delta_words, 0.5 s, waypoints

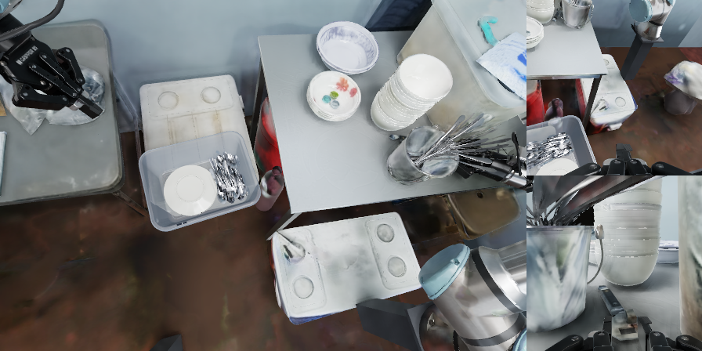R 629 678 357, -86 23 46, 48 0 88, 30. L -239 417 256, 61 74 -28, -12 -26 -96, 0. Camera 701, 11 93 34, 99 -11 0

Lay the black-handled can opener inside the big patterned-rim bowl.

R left 33 down 2 away 24 tipaway 0 close 1 L right 0 close 1
